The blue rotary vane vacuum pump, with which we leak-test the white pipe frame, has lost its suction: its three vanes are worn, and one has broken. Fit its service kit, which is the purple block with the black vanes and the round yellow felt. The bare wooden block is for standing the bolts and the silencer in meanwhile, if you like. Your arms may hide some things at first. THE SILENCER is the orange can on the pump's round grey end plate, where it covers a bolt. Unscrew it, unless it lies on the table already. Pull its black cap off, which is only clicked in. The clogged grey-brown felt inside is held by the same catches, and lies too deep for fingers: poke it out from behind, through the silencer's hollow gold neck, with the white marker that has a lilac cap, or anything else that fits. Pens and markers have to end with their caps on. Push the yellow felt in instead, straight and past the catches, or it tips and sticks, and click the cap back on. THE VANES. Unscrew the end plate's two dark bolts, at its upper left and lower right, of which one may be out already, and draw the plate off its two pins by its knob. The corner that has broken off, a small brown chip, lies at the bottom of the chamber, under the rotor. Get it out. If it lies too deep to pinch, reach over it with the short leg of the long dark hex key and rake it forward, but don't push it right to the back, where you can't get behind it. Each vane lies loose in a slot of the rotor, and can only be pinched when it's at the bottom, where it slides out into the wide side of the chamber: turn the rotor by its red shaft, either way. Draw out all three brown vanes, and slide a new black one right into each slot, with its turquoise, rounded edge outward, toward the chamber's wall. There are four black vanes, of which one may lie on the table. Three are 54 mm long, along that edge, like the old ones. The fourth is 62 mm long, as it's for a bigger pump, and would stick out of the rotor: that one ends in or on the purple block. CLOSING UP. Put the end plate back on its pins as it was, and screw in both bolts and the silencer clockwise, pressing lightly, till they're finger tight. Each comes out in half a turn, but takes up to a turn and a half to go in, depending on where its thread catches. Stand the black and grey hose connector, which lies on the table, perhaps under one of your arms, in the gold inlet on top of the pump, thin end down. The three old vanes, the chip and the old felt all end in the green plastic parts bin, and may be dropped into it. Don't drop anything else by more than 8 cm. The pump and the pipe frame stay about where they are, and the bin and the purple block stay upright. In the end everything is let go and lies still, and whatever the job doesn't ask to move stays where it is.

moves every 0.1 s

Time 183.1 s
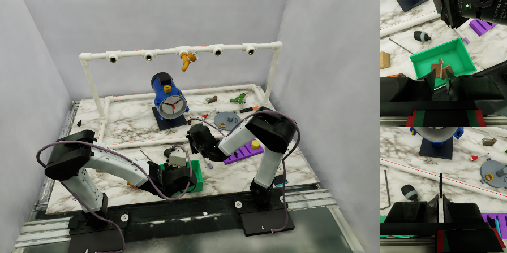C544 R500704437467540585592492539006 L487701390521551584597502475026

R461465522538508524495 L502450500
R473461517531507522495 L504452500500500497500
R478460524525506520495 L502466500
R481456531521505519495 L498484500
